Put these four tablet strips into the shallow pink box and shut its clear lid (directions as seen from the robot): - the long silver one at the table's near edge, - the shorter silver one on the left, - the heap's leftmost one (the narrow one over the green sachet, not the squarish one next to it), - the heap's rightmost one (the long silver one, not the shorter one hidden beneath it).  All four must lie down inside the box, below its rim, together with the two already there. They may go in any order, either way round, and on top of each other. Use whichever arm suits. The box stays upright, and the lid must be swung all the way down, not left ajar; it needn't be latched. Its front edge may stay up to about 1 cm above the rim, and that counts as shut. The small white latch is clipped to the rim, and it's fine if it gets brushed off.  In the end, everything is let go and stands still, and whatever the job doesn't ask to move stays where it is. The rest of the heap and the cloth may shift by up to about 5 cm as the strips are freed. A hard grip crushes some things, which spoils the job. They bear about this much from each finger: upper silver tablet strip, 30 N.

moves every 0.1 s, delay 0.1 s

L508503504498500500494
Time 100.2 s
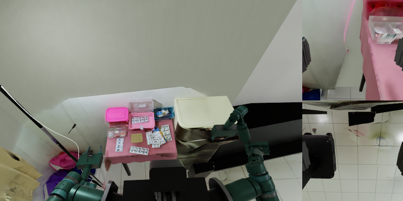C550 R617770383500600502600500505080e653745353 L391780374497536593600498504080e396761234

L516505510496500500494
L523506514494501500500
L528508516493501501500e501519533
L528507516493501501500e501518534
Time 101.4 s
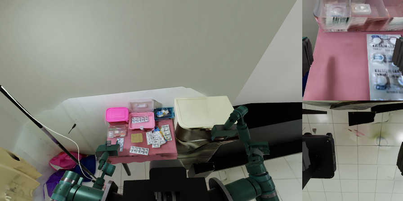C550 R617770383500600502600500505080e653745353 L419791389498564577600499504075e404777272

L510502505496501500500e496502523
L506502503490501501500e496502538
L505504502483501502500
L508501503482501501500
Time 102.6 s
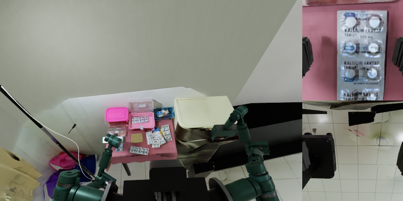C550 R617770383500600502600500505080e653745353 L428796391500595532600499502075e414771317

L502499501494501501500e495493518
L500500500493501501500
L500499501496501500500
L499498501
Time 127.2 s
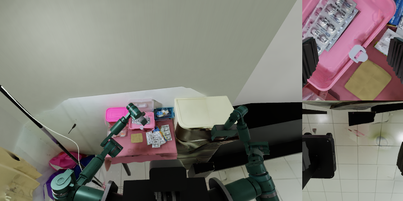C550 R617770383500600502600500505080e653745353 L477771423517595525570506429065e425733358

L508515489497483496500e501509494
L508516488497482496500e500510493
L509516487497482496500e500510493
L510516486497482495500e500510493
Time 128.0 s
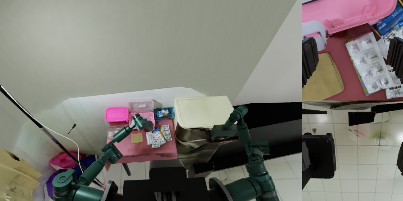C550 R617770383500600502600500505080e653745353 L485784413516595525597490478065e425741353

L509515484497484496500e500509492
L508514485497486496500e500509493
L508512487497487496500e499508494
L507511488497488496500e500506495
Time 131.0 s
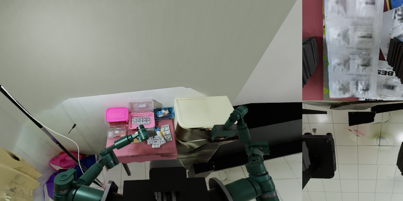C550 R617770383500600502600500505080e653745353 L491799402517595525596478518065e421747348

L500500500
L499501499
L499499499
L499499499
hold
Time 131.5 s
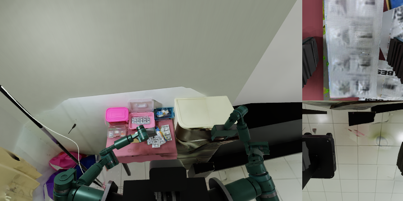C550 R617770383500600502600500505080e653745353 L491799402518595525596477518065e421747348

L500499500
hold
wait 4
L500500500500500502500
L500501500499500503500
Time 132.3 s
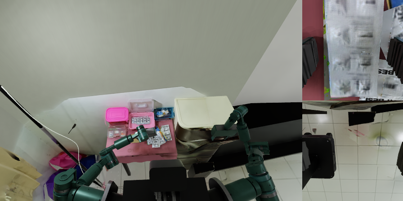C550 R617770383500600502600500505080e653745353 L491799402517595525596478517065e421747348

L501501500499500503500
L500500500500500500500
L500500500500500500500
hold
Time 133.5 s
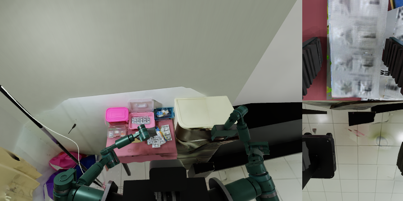C550 R617770383500600502600500505080e653745353 L490800402515596523596481518056e423746349

L500500500500500500494
L500500500500500500494
L500500500500500500494
L500500500500500500495
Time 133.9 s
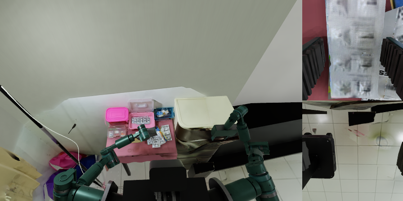C550 R617770383500600502600500505080e653745353 L490800402515596523596481518052e423746349

L500500500500500500495
L500495500500500500507
L500491500
L500481500
L500472500
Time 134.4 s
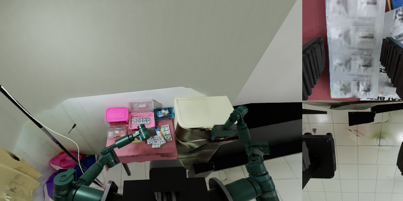C550 R617770383500600502600500505080e653745353 L490797402514596523597481518052e423745350

L498467509502508502500
L495465517503516504500
L492463526503518504500
L489463532504518504500
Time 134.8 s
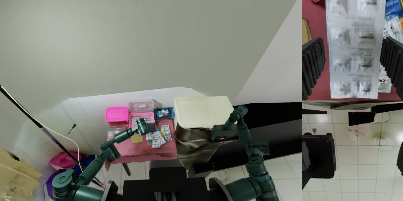C550 R617770383500600502600500505080e653745353 L489783406515596524599485501052e423737356

L494478520503509502500
L499494505
hold
hold
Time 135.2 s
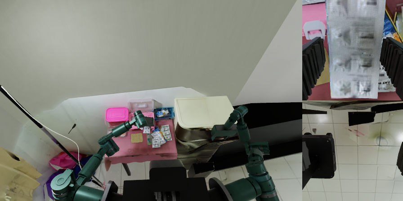C550 R617770383500600502600500505080e653745353 L486775414515596525599488489052e422730361

hold
Le500500500
L499500501500502500500e500500500
L499500504500504500500e500500500
L499499506501506501500e501499500
L498498508502508502500e501499501
L498498509502509501500e501499501
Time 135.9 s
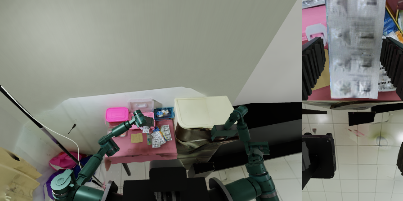C550 R617770383500600502600500505080e653745353 L485775415515596524598490482052e422730360

L498499511502510501500e501499501
L497499512502511502500e502498501
L496499512503513503500e502498501
L496499513503514503500e501498501
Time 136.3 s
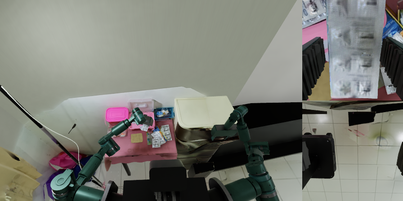C550 R617770383500600502600500505080e653745353 L484775419516596525593493465052e422730361

L496499513503514503500e502498501
L495499513503515503500e502499500
L494500513503516503500e502499500
L494501514503517503500e501498501
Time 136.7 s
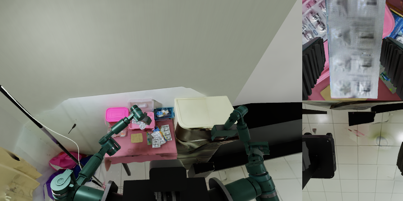C550 R617770383500600502600500505080e653745353 L482775425517595525583500444052e423729361

L494502513503517504500e502498501
L494502512504517504500e502498501
L494502512503517504500e501499500
L493503511503516504500e502498501
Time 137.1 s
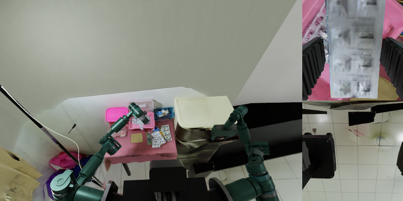C550 R617770383500600502600500505080e653745353 L479776430518595525564507423052e423728361

L494503510503516503500e501500500
L493504509503516504500e501499500
L493504509503516504500e501499500
L494505508502515503500e502499500
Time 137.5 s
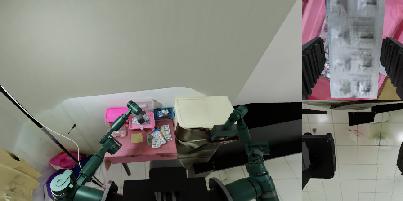C550 R617770383500600502600500505080e653745353 L475778434519595524542514410052e424728361

L495505506502514503500e501499500
L495504505502513503500e501499500
L495504505502511503500e501499500
L496504504502510502500e500500500
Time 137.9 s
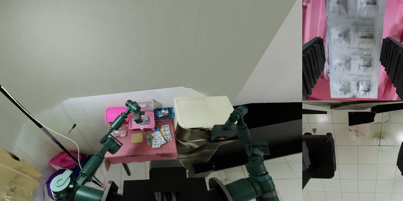C550 R617770383500600502600500505080e653745353 L473780436519596523521519404052e425727361

L497503503502509502500e500500500
L497502503501507502500e501499500
L498502502500505501500e501499500
Le500500500
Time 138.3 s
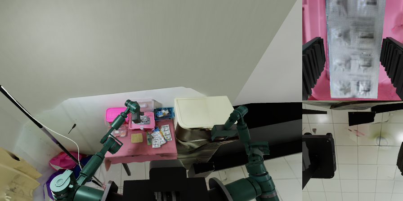C550 R617770383500600502600500505080e653745353 L471782437519596522508521402052e425727362

Le499501500
hold
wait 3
L503514504
L506529508501500500500
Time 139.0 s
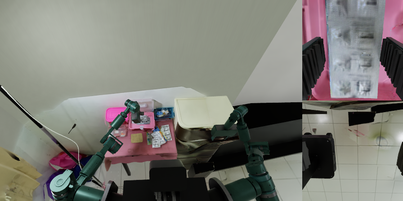C550 R617770383500600502600500505080e653745353 L472782438519596522507521402052e426726362

L504518504
L503513502
L504518505
L504515504
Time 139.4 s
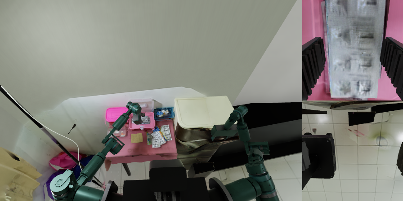C550 R617770383500600502600500505080e653745353 L473791441519595523507522403052e428726361

L503509502
L501503501500500500514
L500500500500500500510
hold
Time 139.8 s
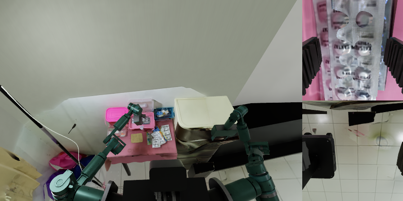C550 R617770383500600502600500505080e653745353 L474795441519596523507522403061e431725360

hold
hold
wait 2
L499495498
L498489497
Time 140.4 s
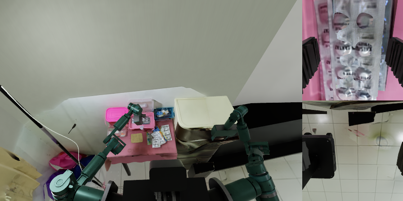C550 R617770383500600502600500505080e653745353 L475794441520595523506522403062e430725361

L495476494
L491465491
L495467488501492498518
L501471486502484495518e483516497
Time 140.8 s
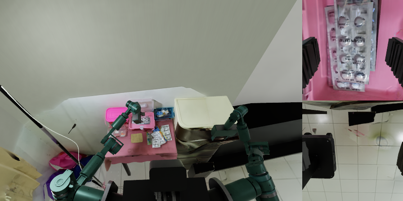C550 R617770383500600502600500505080e653745353 L473782438520595524509523403066e426728361

L503472480503483494510e486518494
L503472475503483494500
L502486485501491497500
L500498497
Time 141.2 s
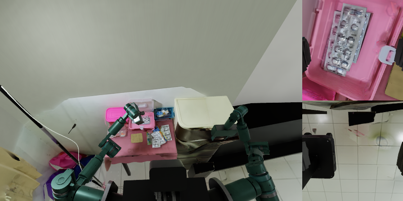C550 R617770383500600502600500505080e653745353 L474770430521592532534524409080e421734358

L500500500
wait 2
L501501497e501501499
L504502491500498501500e502504497
L507503482500495502500e505507494
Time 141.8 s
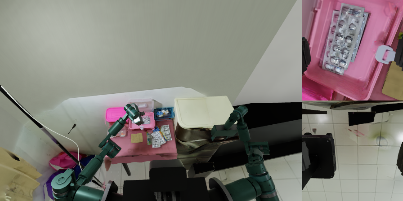C550 R617770383500600502600500505080e653745353 L475770429520592533535524410080e422736358

L510503473501493502500e507512490
L513503466502492502500e509515487
L515504459502491501500e510516484
L515503454502490499500e510517482
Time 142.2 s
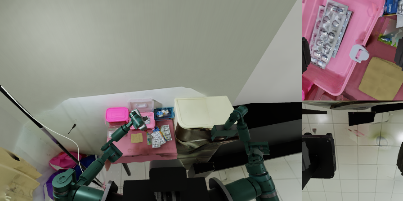C550 R617770383500600502600500505080e653745353 L480771417514592536545527415080e425740353

L515501450502489498500e511517481
L514499448503489497500e512516480
L513498448503489495500e511516479
L510497449503489494500e510515479
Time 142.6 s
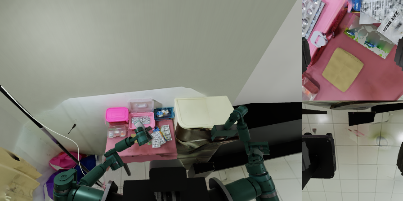C550 R617770383500600502600500505080e653745353 L487771395511590542561528426080e430747345

L508495453502490493500e509513480
L506495458501492493500e508511482
L504496465501493493500e506509485
L503497475501495494500e504507488
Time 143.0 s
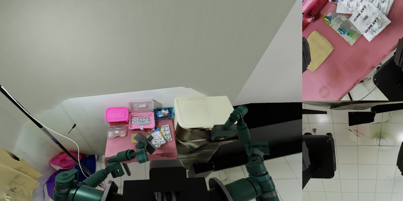C550 R617770383500600502600500505080e653745353 L491769376514587547574522437080e434752338

L501498486500497497500e503504493
L500500495e502501498
hold
hold
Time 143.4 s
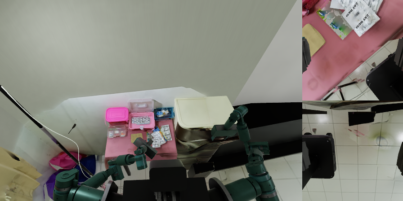C550 R617770383500600502600500505080e653745353 L492768371515587548577520440080e435754335

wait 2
R497500501e498500501
R488502503e493501504
R476504505500500502500e486502507
R465504507e478502510
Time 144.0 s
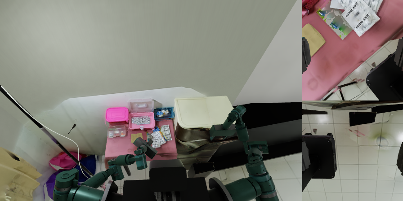C550 R614770384500600502600500505080e650744355 L492768371515587548577520440080e435754335

R456503508500500502500e472500514
R447502509501500502500e467498516
R441501508503499501500e462496517
R437498507504498500500e459492517
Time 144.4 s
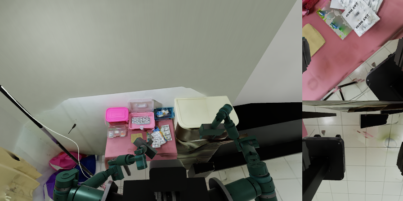C550 R593772386497600503600503504080e637744360 L492768371515587548577520440080e435754335

R434495505506497499500e456488518
R434493504508497499500e455484517
R435491503510496498500e455481515
R439488501512496497500e456478514
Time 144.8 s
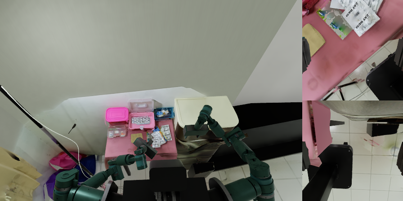C550 R565770387498599513600501508080e619738366 L492768371515587548577520440080e435754335

R444487500513496498500e459476511
R450487501514495498500e462476508
R456486501514496498500e466476506
R463487500513497499500e470477504
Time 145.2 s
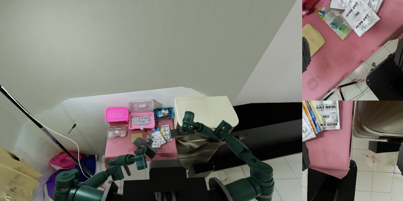C550 R542765387500595532599496513080e602729370 L492768371515587548577520440080e435754335

R471489500511497499500e477481503
R479491501509497499500e483486501
R488495501505498499500e490492500
R496498500e496497500
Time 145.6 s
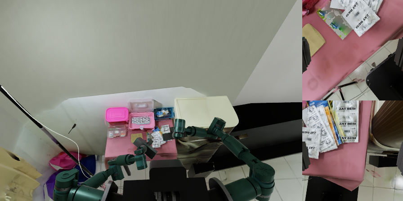C550 R531761387499589546598493516080e592722371 L492768371515587548577520440080e435754335

hold
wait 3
R498501502e500501500
R493503509499501501500e498501499
R487505517498501502500e497501499
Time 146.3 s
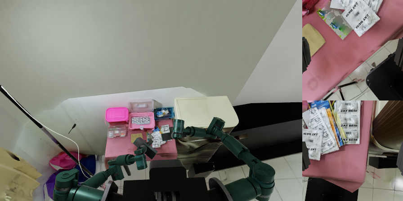C550 R530761388499589546598492516080e591721371 L492768371515587548577520440080e435754335

R482508524498501503500e495501498
R480512531498502503500e494502497
R482516538497502503500e492502497
R485520541497501502500e492502497
